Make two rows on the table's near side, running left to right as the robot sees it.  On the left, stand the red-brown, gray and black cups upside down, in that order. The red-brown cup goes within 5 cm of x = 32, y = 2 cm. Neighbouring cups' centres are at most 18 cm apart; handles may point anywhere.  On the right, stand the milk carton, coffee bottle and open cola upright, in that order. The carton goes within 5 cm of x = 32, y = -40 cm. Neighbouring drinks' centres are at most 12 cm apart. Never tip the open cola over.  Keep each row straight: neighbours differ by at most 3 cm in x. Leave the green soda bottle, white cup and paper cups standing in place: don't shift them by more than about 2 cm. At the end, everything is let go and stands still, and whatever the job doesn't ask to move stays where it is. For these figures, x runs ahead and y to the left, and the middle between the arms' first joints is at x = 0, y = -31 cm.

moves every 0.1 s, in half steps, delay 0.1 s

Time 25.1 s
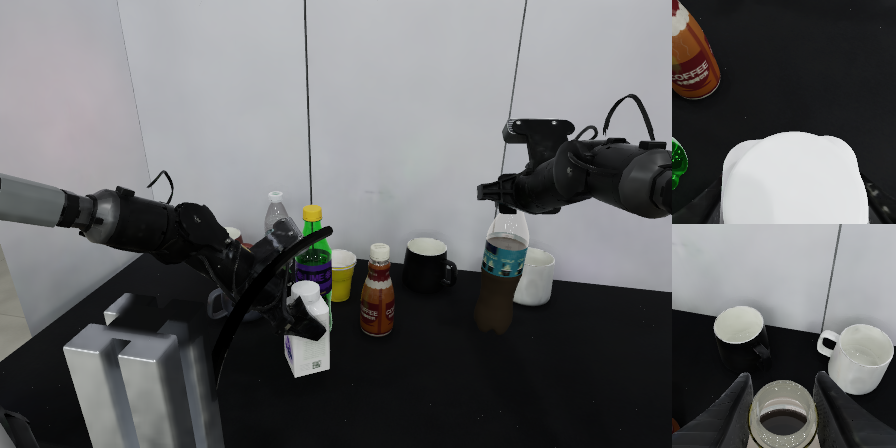C524 R566563406500551586600498501031 L493600383565574519530497405053

R542516436496512499490 L602502514
R542516438496512499490 L601504518506500499490
R539516441494512500490 L597506525505498497490
R539520443494512500490 L594508530505498497490
R534526446492512500490 L587510534505496497490
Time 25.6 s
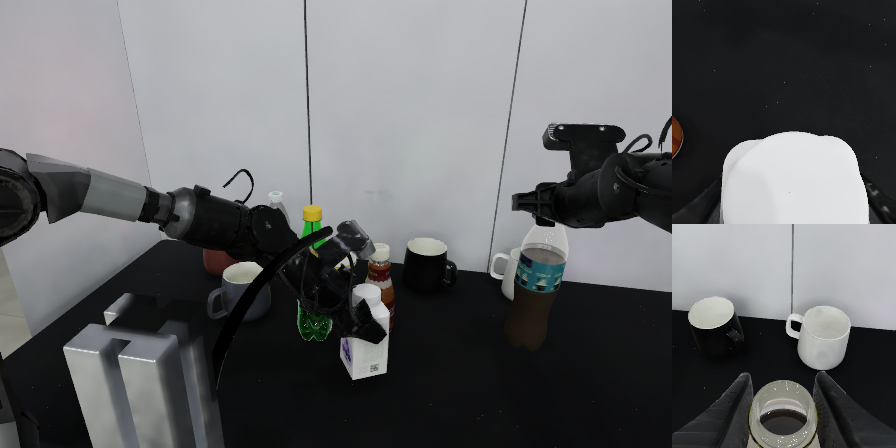C524 R574561393508548587600498492031 L514602384565574516527497404053

R533530451492510500490 L581512537507494496490
R528532456492510500490 L569514538507494496490
R525534461490510500490 L563518538507494494490
R519538470490508500490 L552520536507496494490
R519544477492506500490 L544522534507496494490
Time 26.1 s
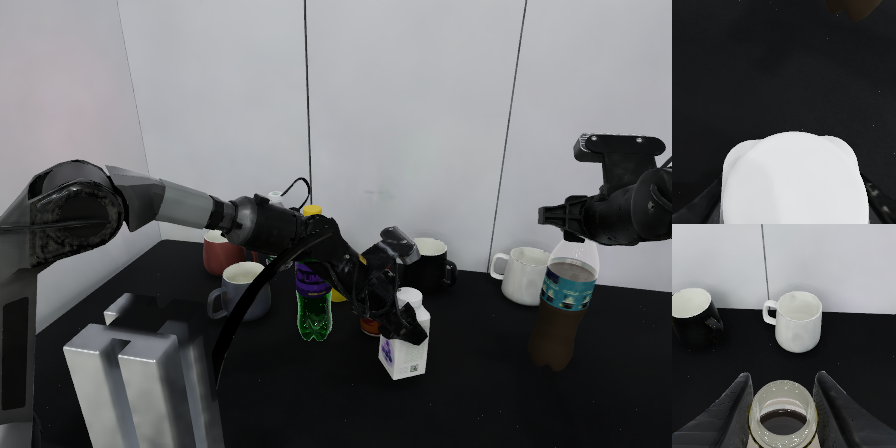C524 R579563383514548586599498485031 L528606389564575517528497404053

R513552486492504500490 L529526526507496494490
R509554494494502500490 L517528518507496494490
R504548501 L512524516507496494490
R505542503 L507524513505496495490
R505536503 L503524512505496497490
